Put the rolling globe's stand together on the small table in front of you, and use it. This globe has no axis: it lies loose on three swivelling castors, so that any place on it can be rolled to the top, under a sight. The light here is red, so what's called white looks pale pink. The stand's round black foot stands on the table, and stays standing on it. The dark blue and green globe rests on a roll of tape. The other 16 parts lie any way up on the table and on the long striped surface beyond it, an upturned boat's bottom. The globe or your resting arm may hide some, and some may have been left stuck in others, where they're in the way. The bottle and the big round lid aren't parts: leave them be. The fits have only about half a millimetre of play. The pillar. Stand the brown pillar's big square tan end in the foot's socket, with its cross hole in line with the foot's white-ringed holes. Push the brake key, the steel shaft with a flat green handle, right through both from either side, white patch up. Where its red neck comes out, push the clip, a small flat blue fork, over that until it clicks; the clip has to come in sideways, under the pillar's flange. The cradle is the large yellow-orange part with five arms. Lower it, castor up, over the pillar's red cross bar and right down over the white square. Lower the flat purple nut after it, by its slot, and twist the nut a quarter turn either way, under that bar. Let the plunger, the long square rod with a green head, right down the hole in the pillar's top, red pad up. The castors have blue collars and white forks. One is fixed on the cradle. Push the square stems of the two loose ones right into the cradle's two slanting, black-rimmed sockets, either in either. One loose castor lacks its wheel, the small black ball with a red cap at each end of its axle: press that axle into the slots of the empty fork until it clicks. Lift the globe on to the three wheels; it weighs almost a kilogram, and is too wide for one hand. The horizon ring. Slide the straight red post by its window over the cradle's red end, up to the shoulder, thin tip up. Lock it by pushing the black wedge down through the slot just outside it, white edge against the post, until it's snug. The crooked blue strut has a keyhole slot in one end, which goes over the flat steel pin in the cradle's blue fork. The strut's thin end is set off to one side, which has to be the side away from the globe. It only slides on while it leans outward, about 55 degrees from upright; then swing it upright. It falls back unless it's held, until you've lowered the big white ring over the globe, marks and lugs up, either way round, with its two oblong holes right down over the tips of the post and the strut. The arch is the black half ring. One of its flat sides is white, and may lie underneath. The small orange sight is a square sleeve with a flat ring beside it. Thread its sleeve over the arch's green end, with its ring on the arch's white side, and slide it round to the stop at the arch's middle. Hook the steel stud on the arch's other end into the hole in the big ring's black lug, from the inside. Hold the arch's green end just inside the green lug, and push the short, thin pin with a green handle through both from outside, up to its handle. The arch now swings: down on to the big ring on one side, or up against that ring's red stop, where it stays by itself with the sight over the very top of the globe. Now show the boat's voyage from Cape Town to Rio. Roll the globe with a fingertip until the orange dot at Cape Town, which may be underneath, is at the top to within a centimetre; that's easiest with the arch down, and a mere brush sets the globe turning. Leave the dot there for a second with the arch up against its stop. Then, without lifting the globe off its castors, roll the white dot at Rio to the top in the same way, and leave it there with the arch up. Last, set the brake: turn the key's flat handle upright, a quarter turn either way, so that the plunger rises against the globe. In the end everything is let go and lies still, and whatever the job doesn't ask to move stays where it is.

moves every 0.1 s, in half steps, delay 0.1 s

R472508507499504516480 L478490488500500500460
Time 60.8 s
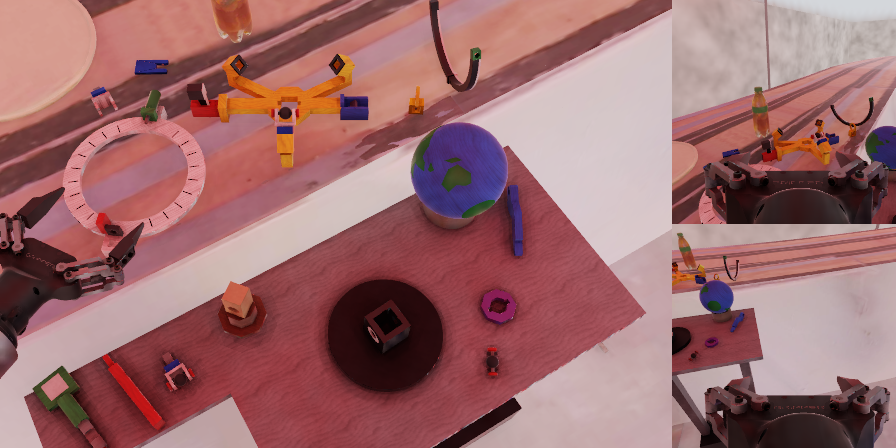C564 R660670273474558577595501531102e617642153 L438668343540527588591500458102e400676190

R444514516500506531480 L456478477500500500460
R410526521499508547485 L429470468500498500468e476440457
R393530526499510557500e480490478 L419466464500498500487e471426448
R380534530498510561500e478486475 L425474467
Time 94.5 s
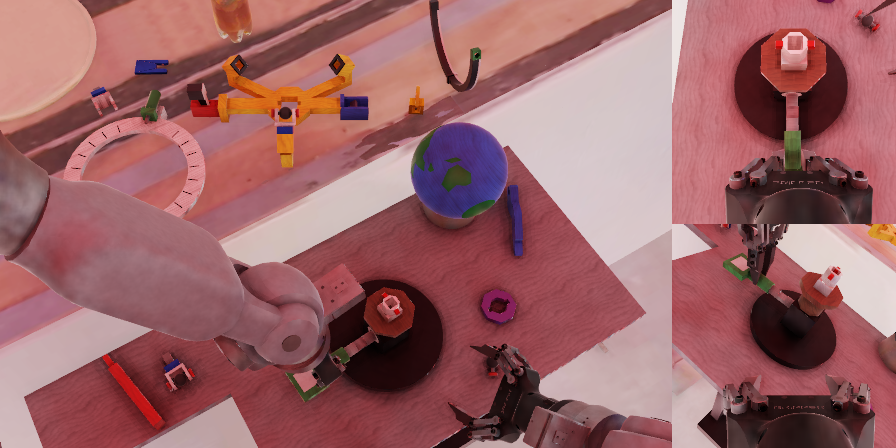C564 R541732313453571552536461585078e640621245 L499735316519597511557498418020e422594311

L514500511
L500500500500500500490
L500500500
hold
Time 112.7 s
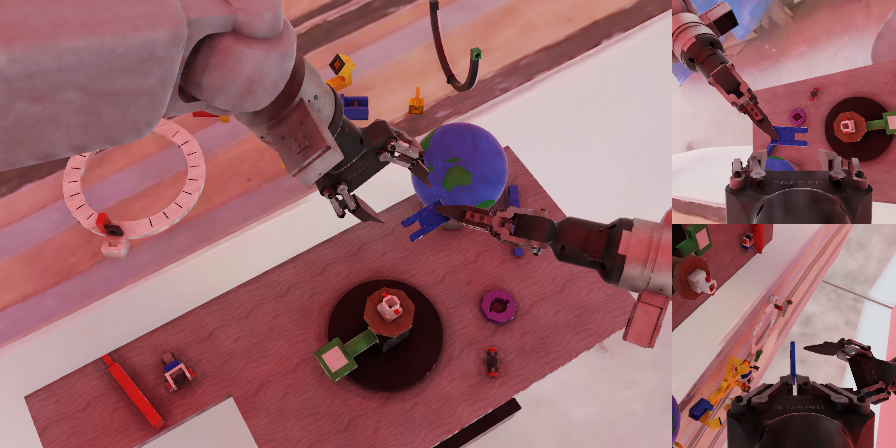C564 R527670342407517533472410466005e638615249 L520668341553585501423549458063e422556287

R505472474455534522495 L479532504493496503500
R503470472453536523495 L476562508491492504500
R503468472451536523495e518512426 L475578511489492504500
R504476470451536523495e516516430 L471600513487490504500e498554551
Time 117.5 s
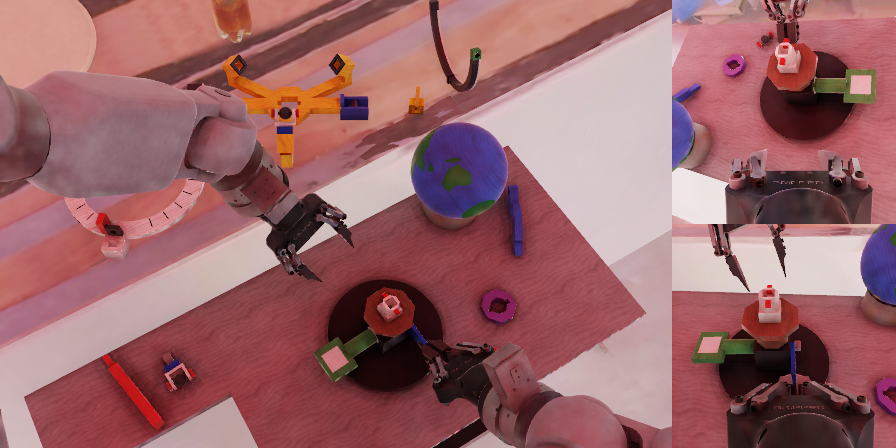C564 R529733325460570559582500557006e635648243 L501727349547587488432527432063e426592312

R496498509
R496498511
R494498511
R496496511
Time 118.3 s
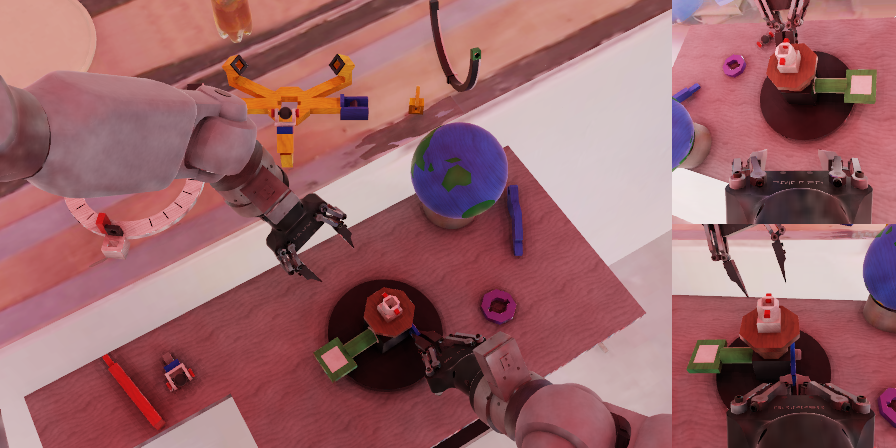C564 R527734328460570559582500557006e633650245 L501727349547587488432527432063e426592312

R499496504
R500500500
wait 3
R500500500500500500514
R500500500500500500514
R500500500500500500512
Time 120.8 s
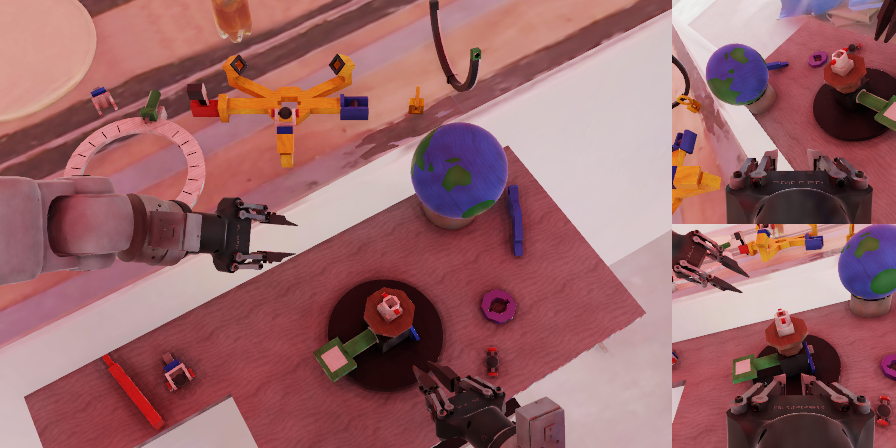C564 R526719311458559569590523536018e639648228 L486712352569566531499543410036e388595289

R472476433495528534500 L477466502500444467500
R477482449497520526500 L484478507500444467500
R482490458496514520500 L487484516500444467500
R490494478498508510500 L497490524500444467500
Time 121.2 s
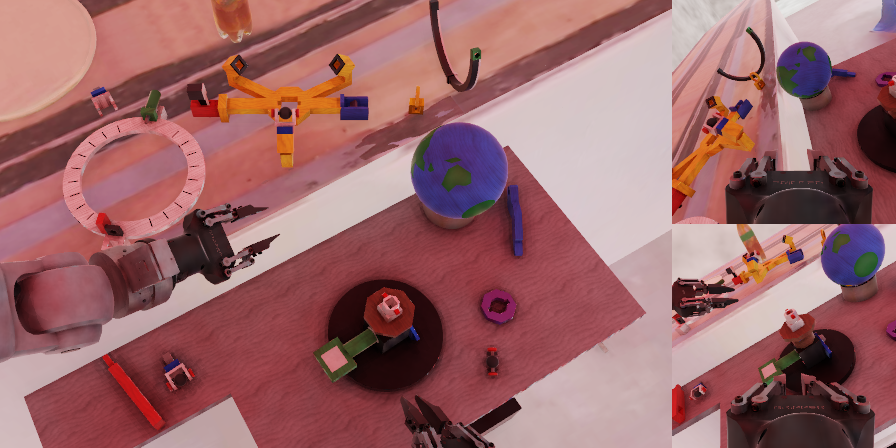C564 R522715300459551576589542519018e638653221 L479706357562549561546540421036e377605277

R494500489 L504492533502444468500
R496500497 L517502536502446468500
L518508542500446467500
L521510547500446467500
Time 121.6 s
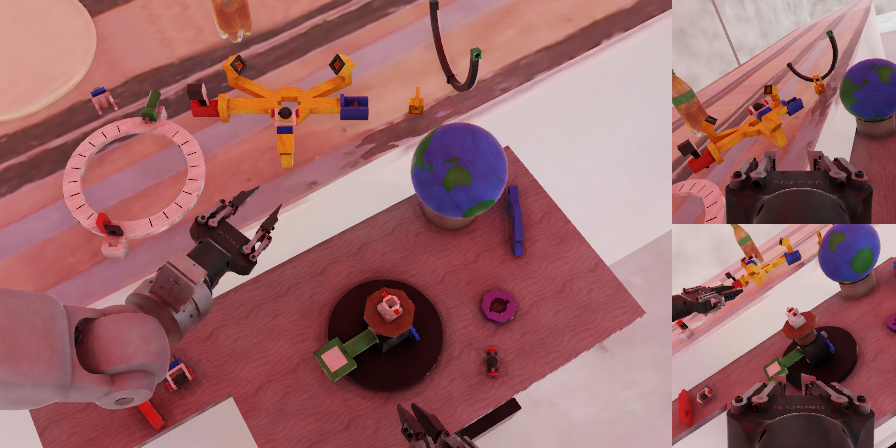C564 R521714298460550576588545517018e638655221 L478704364544536582579528446036e383611287

L516508556502442470500
L517508550503450472500
L516506546503456476500e589544556
L505508538501466482500e572526540
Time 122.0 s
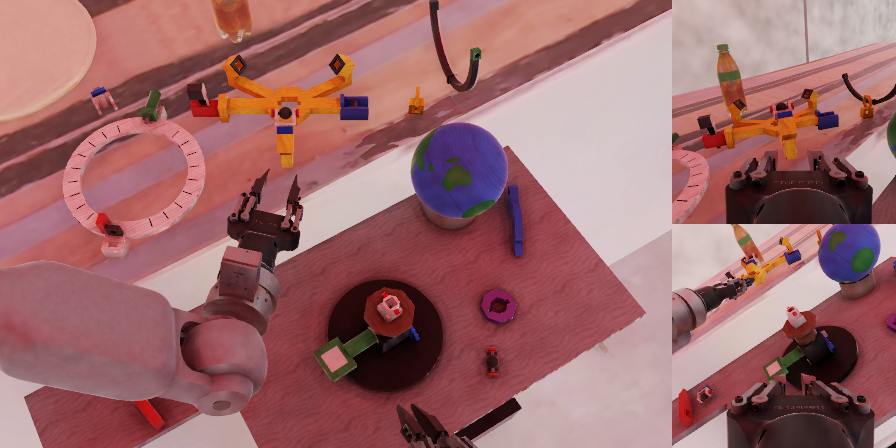C564 R521714298460550576588545517018e638655221 L482706375516528595598508481036e401624304

L508500530503476486500
L497504516501486494500
L501500506
hold
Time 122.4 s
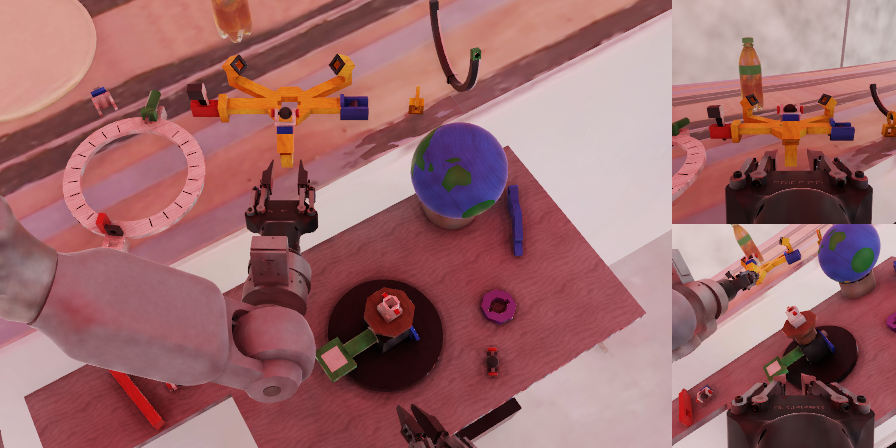C564 R521714298460550576588545517018e638655220 L483707380501527596600498500036e412628310

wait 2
L499512518
L498522532
L497518528
L499512524
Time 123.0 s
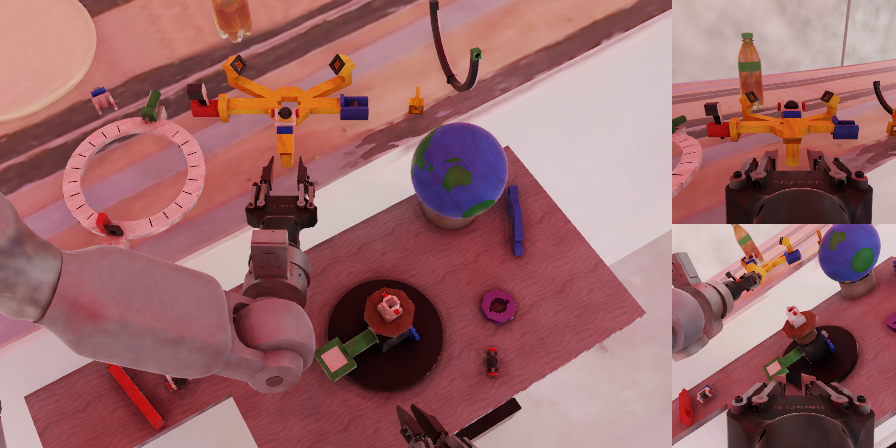C564 R521714298460550576588545517018e638655220 L482709384500527596600499500036e412629310

L502512523
L499510524e515496507
L498508520e515492509
L501502515
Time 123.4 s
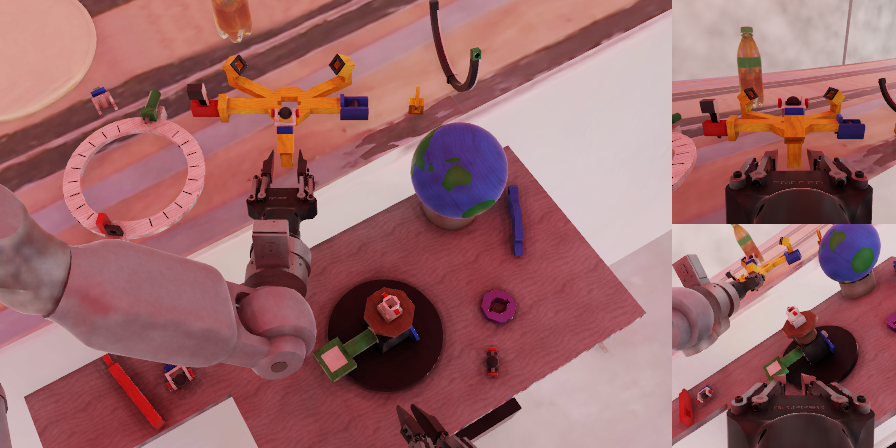C564 R521714298460550576588545517018e638655220 L482712388500527596600498500036e414630311

L499504514
L501504515
L499504514
L501504515
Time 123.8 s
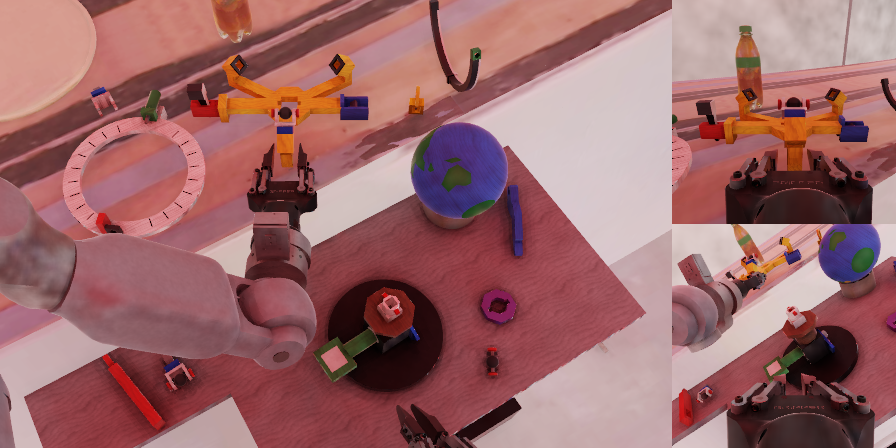C564 R521714298460550576588545517018e638655220 L482712391500527596600498500036e415630311

L502504509500500502464
L502502502500500502464
L502502498500500500475
L500502498500500500485
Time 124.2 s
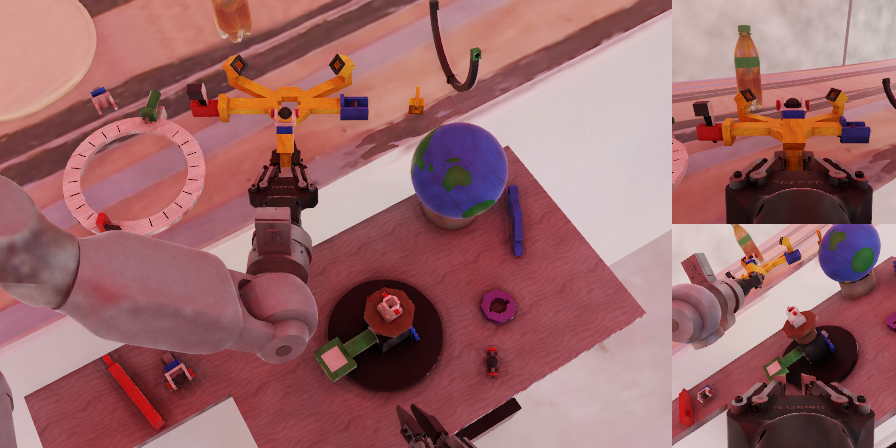C564 R521714298460550576588545517018e638655220 L482713392500527596600499500016e416630311

L500502500500500500485
L500500500498500500485
hold
hold
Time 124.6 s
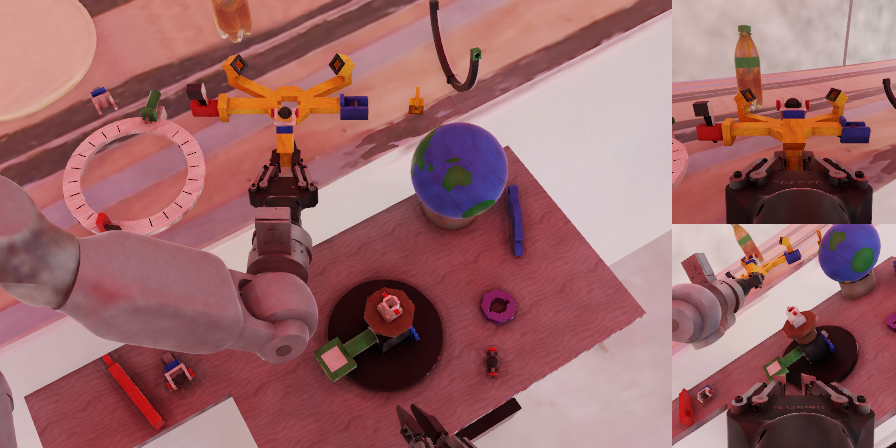C564 R521714298460550576588545517018e638655220 L482713393500527596600498501016e416630311

hold
hold
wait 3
L502476490
L502450480
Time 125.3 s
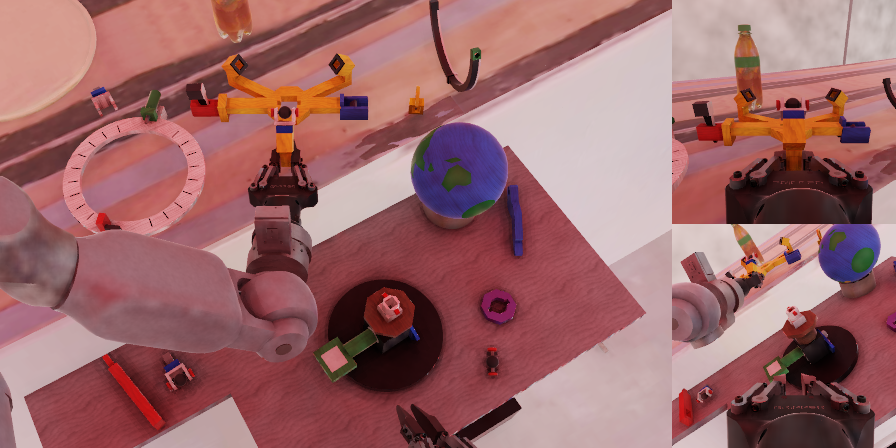C564 R521714298460550576588545517018e638655220 L482712392500527596600499501016e415629311

L513444466502510498490
L519456453502518498490
L525482425500530500490
L536488407500538500490
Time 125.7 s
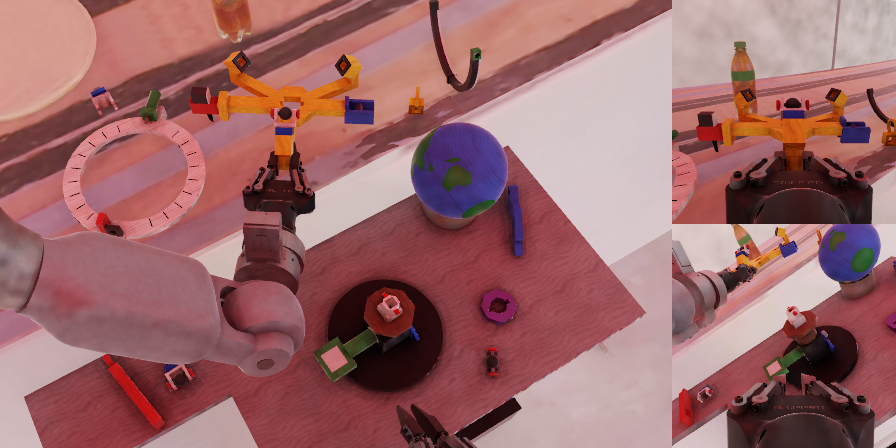C564 R521714298460550576588545517018e638655220 L483704386505527596600498495016e410624309

L538496387500544500490
L544492378500548500490
L541496373500548500490
L543494376500548500490e435492447
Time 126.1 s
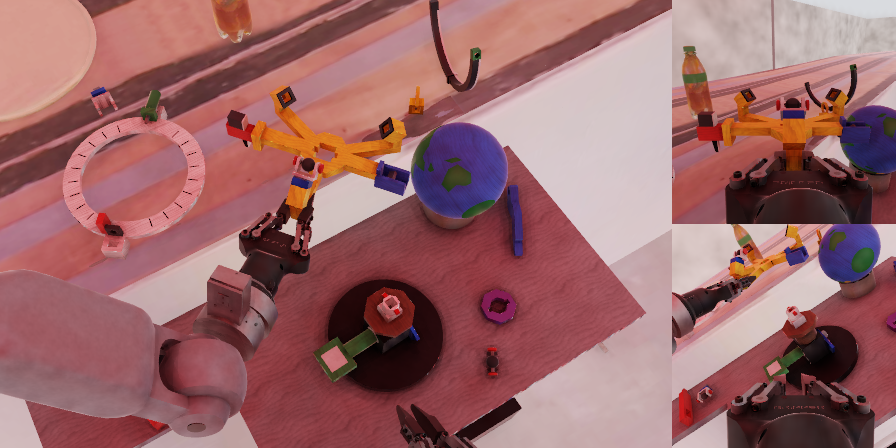C564 R521714298460550576588545517018e638655220 L492702362538526589592499461016e397619301

L540494377498546500490e436492443
L538492379500546498490
L536490387500544498490
L530494398500540500490
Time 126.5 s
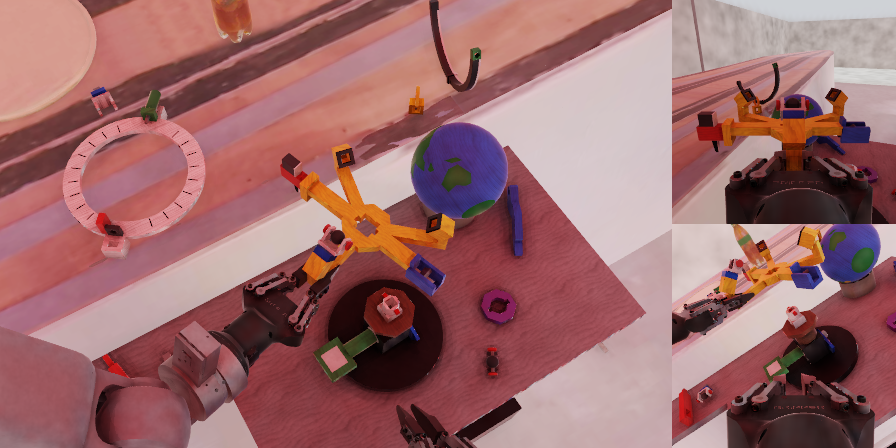C564 R521714298460550576588545517018e638655220 L501701337566526570573499432016e386617291

L525500421502530500490
L520510441502522500490e487508485
L510526467500514500490e498518500
L502536490500506500490
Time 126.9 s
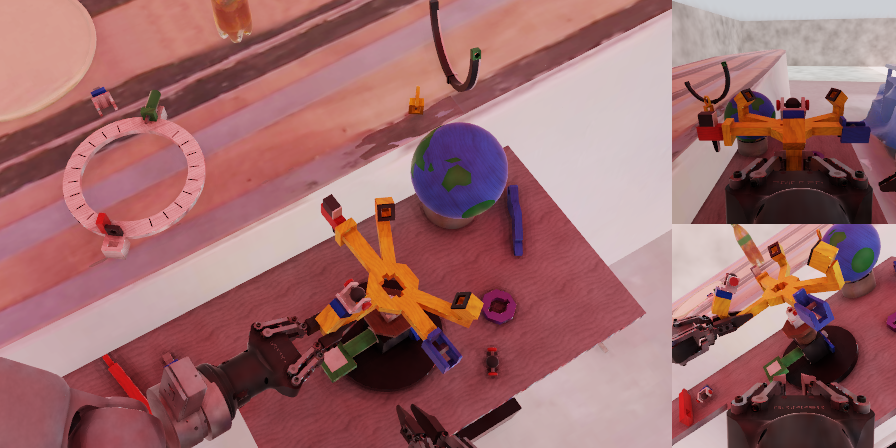C564 R521714298460550576588545517018e638655220 L506703321579527556558499418016e382617287

L499522504
L501506504
L501496504
L501496504
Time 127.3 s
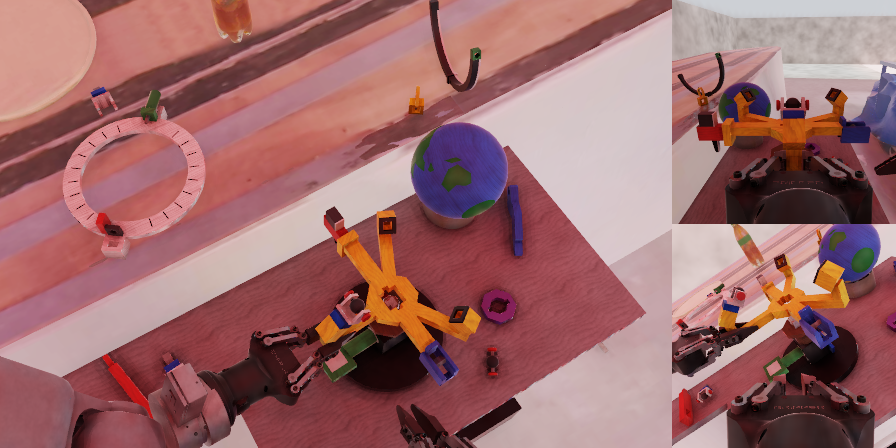C564 R521714298460550576588545517018e638655220 L506707320580527554557499418016e383619288

L501496504
L501496504
L501496504
L501496504
L501496504
L501498504
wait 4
L498502500500502498490
L496506501
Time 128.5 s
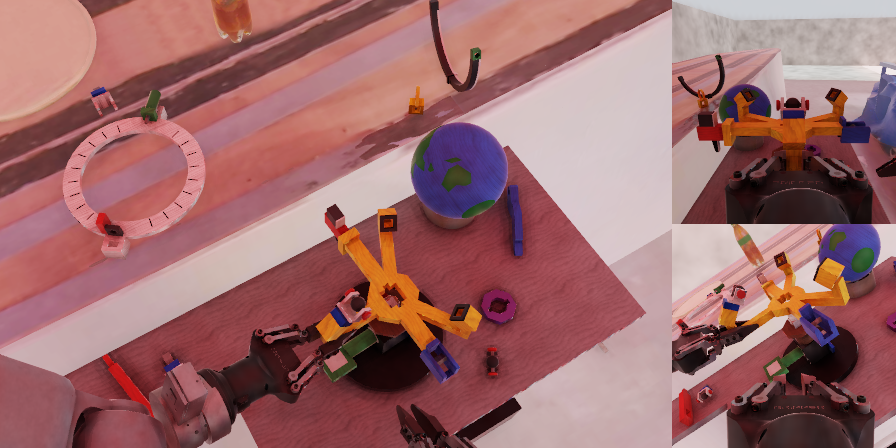C564 R521714298460550576588545517018e638655220 L506707321580526554556499417016e384619289

L496514501
L498516500
L500510500
L500506502
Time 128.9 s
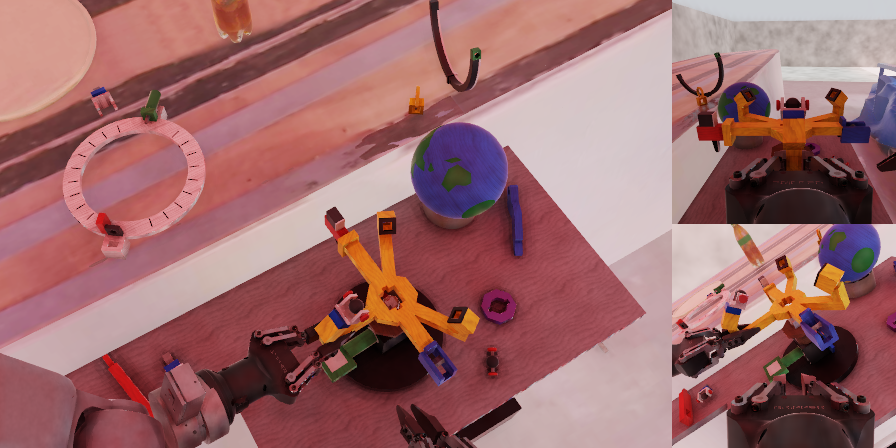C564 R521714298460550576588545517018e638655220 L506708321580526554556498417016e384620289

L500506500
L500506500
L500506500
L500504500
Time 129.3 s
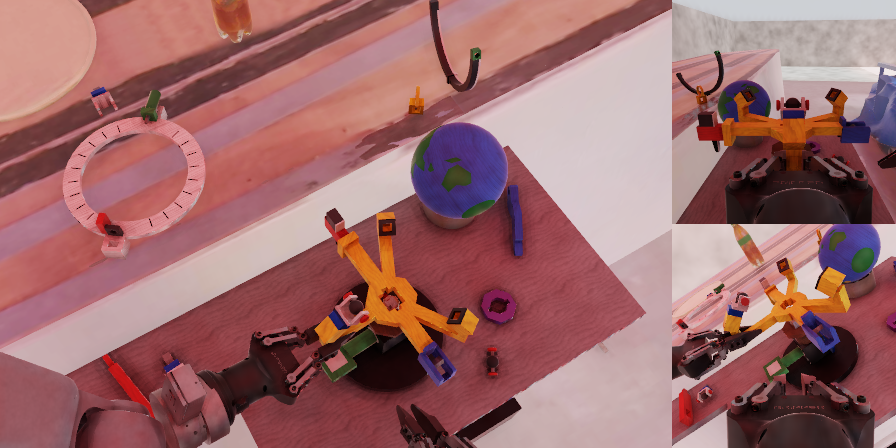C564 R521714298460550576588545517018e638655220 L506710321580526554556499417016e385621290

L500510500
L500514500
L498514500
L498512500
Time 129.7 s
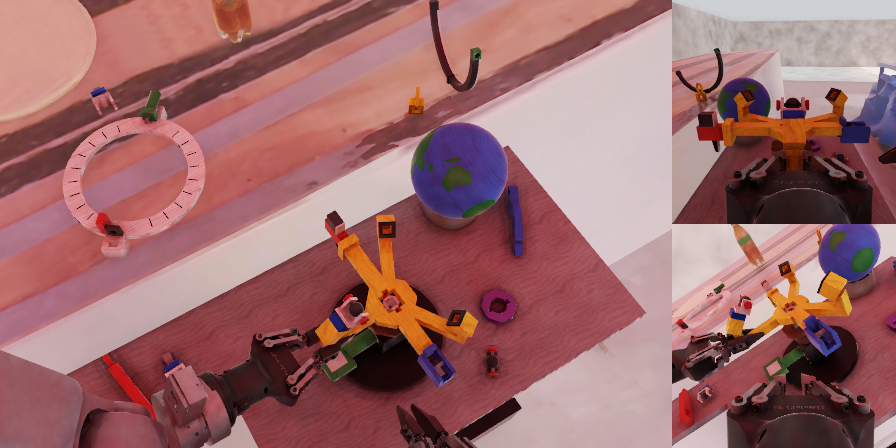C564 R521714298460550576588545517018e638655220 L506712321580526554556499417016e386622291

L500514500
L500512500
L500512502
L500514502
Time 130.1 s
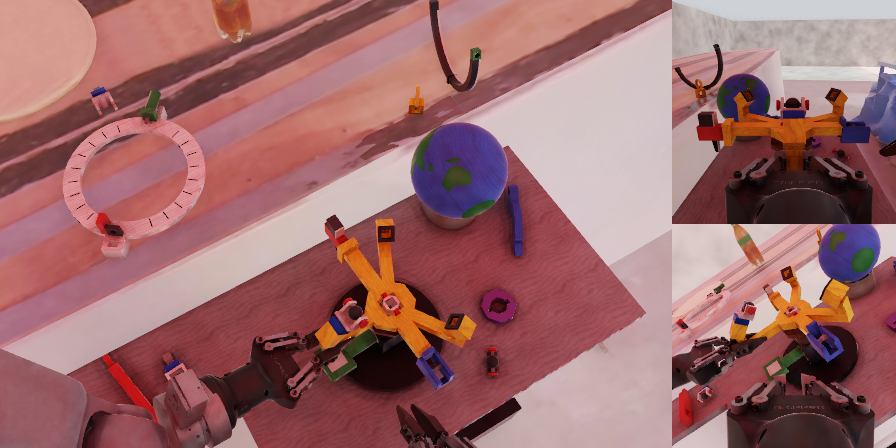C564 R521714298460550576588545517018e638655220 L506714321580526554556499417016e387624292

L500514500
L498514500
L500512500
L500512502e514502513
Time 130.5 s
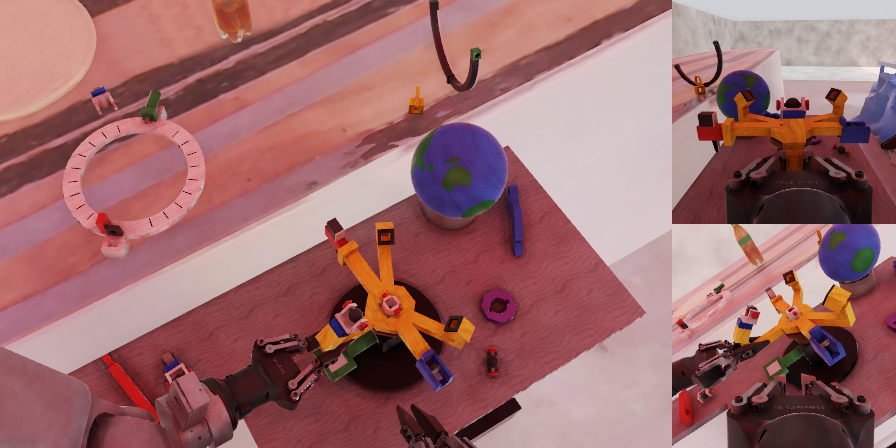C564 R521714298460550576588545517018e638655220 L506717321580526554556499417016e389625294

L500506502e512500511
L498506500
L500500500
hold
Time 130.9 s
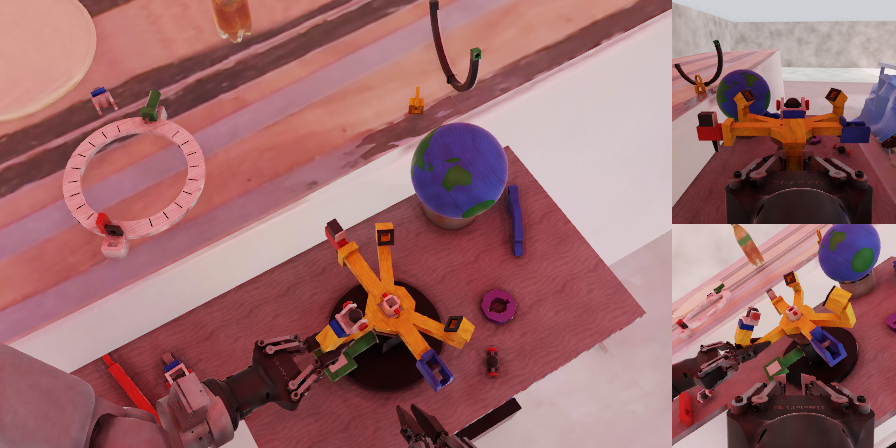C564 R521714298460550576588545517018e638655220 L506717321581525554556498417016e390625295

hold
hold
hold
L500500500500500500515
L500500500500500500515
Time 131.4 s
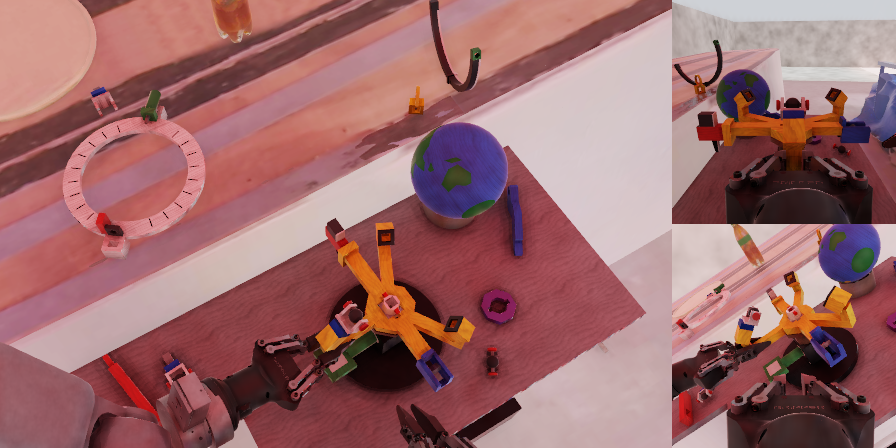C564 R521714298460550576588545517018e638655220 L506717321581525554556499417016e390625295

L500502500500500500513
L498504498
L498504500
L498504500
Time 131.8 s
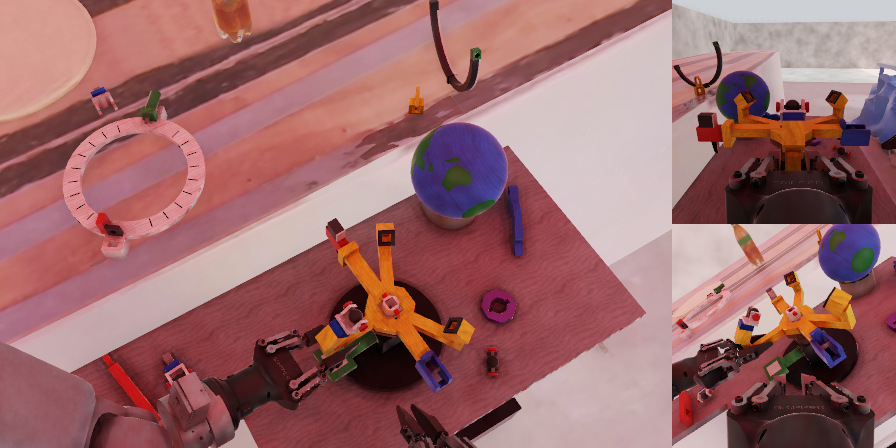C564 R521714298460550576588545517018e638655220 L506717321581525554556498417029e389625294

L498504500
L498504500
L498504500
L498504500
L498504500
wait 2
L475494483
L452486466
L439478458
L443470456
L460456474504504501500
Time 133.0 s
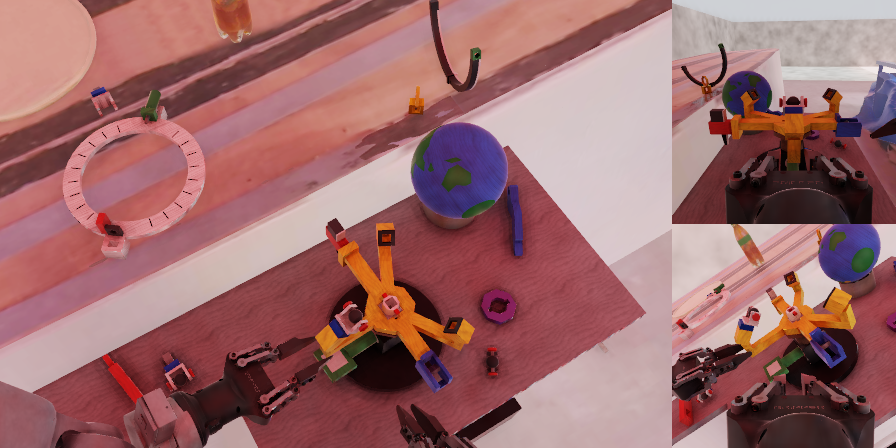C564 R521714298460550576588545517018e638655220 L496714315581525554556499417029e381621285

L476444489507506503500
L493432513515512507500e438478378
L500434522518516510500e442504360
L501444545530524514500
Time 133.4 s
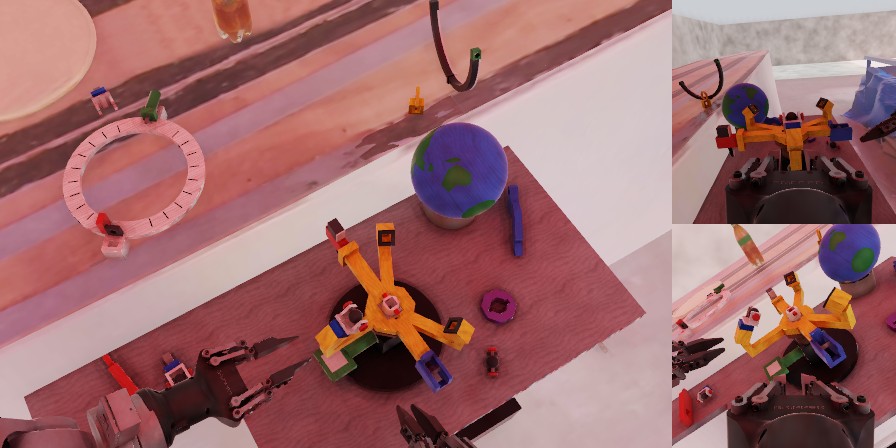C564 R521714298460550576588545517018e638655220 L492706313582526550551505414029e370616267

L502458553537530519500
L494478570544534527500
L494486574545538529500
L493494576547540530500
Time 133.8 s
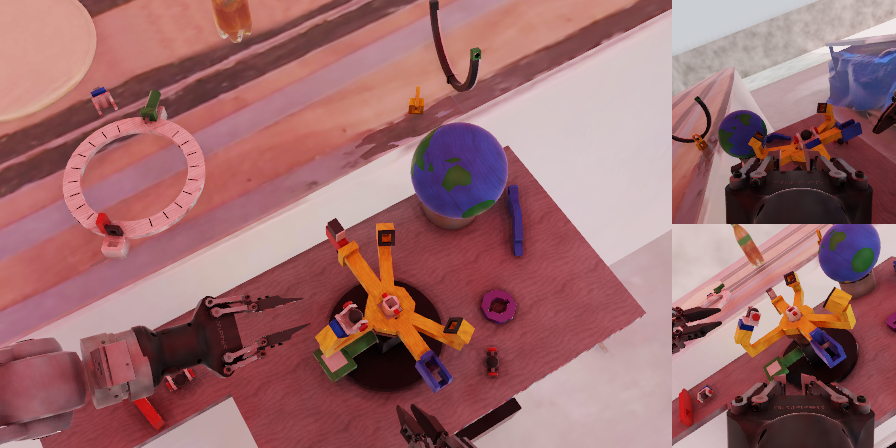C564 R521714298460550576588545517018e638655220 L492698322588528538529532410029e367616257

L492500574547540530500
L492514574547540530500
L492520574545540529500
L491536566540534526500
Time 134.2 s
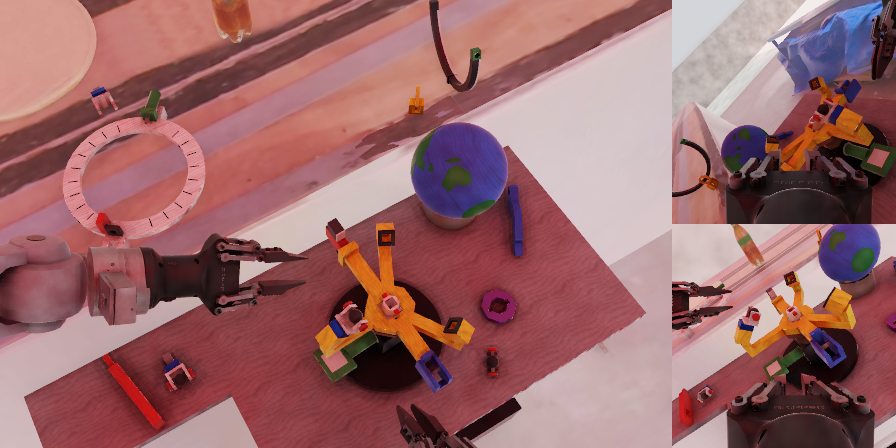C564 R521714298460550576588545517018e638655220 L492699336590538519488566426029e375607275

L493544558535528521500e540504559
L495550538522518514500e530516543
L496546530515510509500
L498528512507506505500
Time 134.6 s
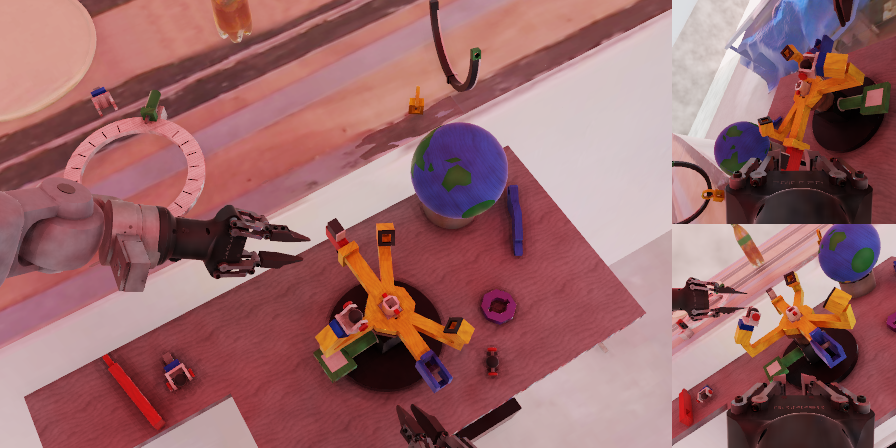C564 R521714298460550576588545517018e638655220 L491708346587547512466577446029e383607286

L497508506
hold
hold
hold
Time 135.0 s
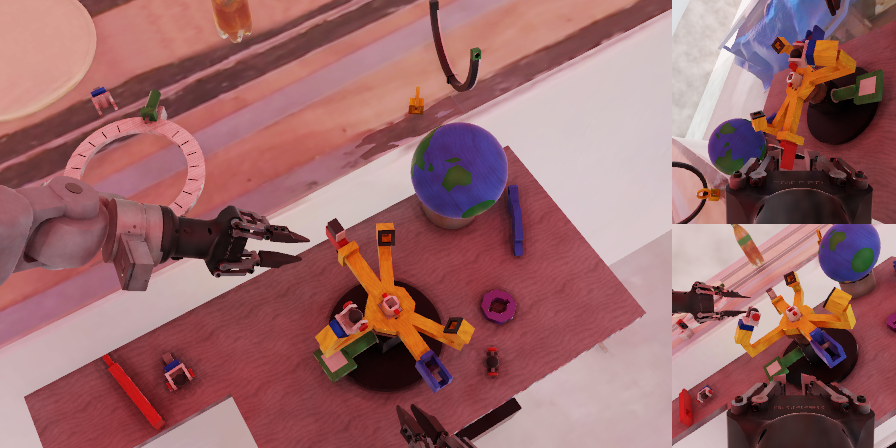C564 R521714298460550576588545517018e638654220 L490711347587548512464577447029e384607289

R527508497497500495540
R556518497496502491540
R590528497497506485540
R605536494495506483521
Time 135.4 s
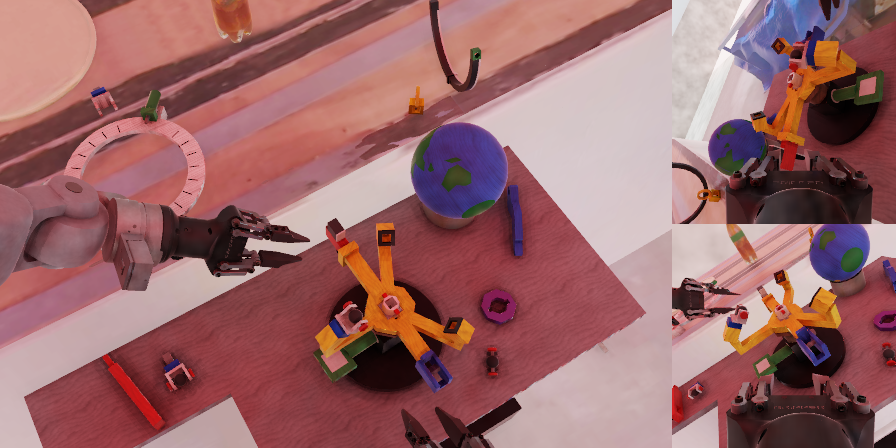C564 R528716298462553576589542515053e640649217 L491711347587548512464577448029e384607289

R618544492494508480510
R624544492492508480500e514432440
R626544492492506480500e510436441
R628544492494508480500
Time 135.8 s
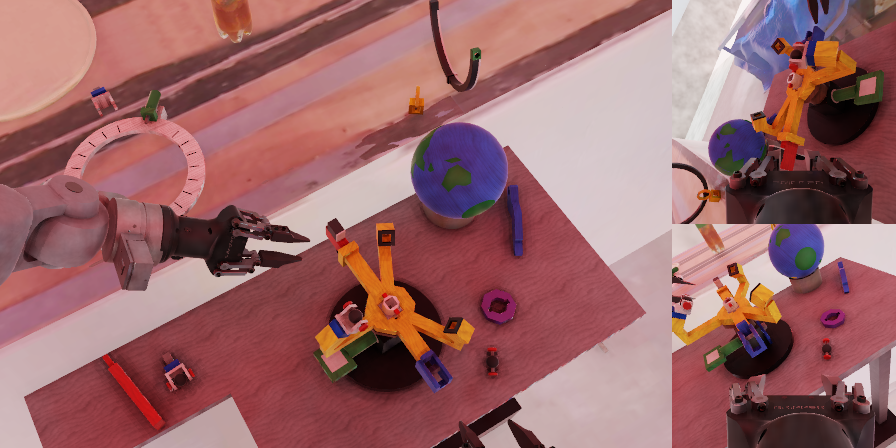C564 R550724296472560574594532510068e644636207 L491710347587548512464577448029e384607289

R628544492494508480500
R626542490492508480500
R632534493492506478500
R631526495492504478500
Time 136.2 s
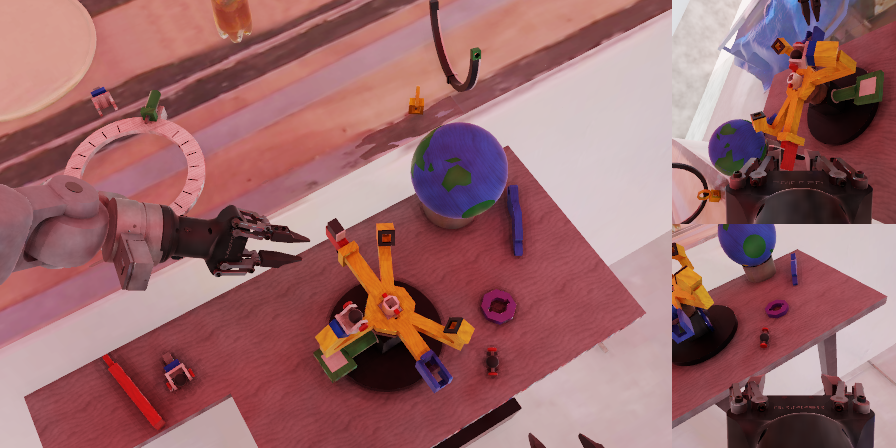C564 R571731294482566572598521505068e644626200 L491710347587548512464577448029e384607289

R635516498492502476500
R635506498492500476500
R636492500492498476500
R635482500490496476500
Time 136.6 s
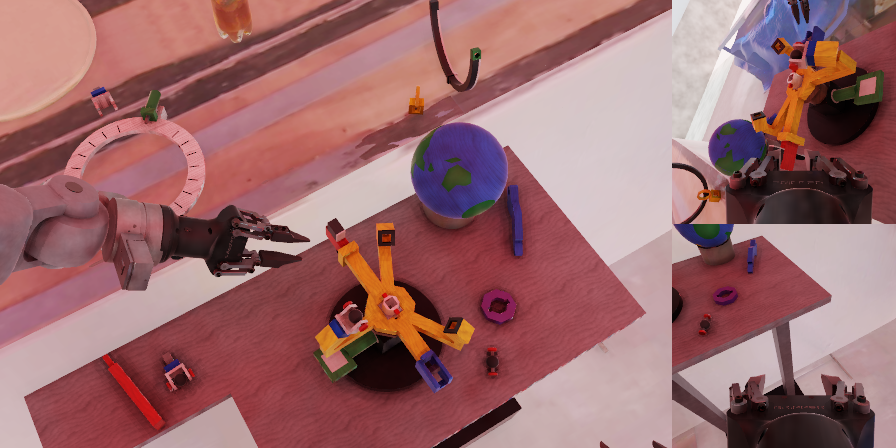C564 R598735292494573568600505504068e643615194 L491710347587548512464577448029e384607289

R634472504491494474500
R634466504493492474500e488440488
R631462509491490474500e489444494
R627466506487488473500
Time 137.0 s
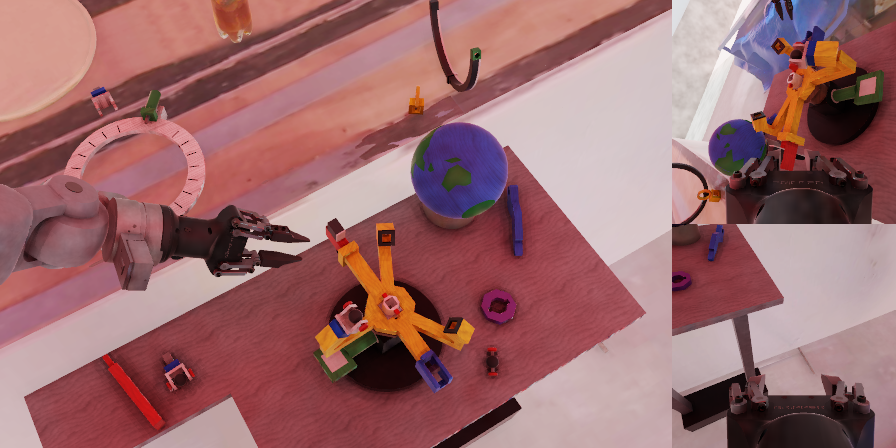C564 R623730293502578562599489510068e641605189 L491710347587548512464577448029e384607288

R607460527489484475500
R590456540489482475500
R560448567488476477500
R535448580487472481500
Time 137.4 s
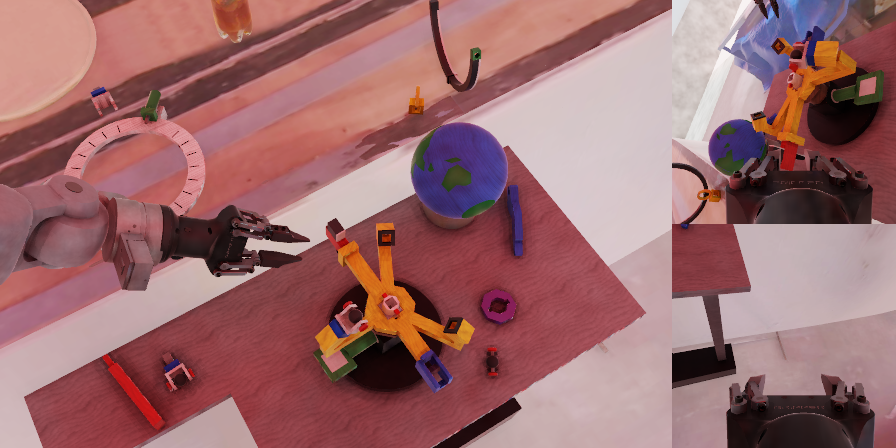C564 R641723297508584554593474526068e641603189 L491710347587548512464577448029e384607288

R505446601489468484500
R487448608487466485500
R455460603487468491500
R441472592492468498500
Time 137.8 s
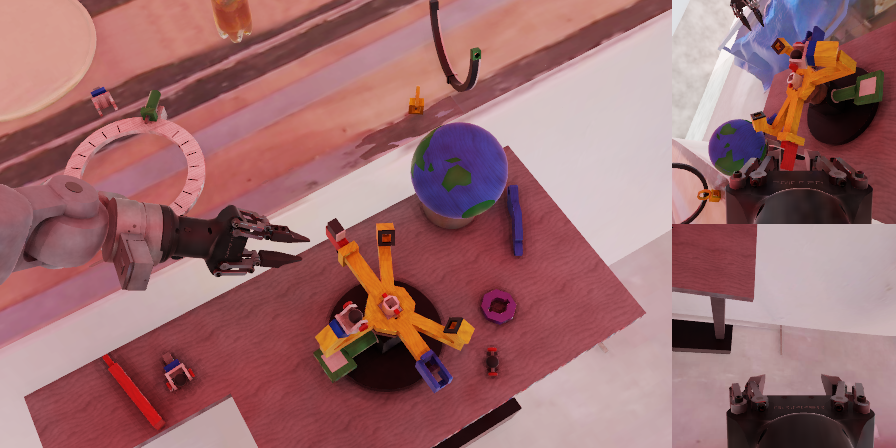C564 R642716311507589546581468549068e644615194 L491710347587548512464577448029e384607288

R456484557494484499500
R445498542490486498500e507480567
R417508539484480497500
R379516544482472500500e503428633
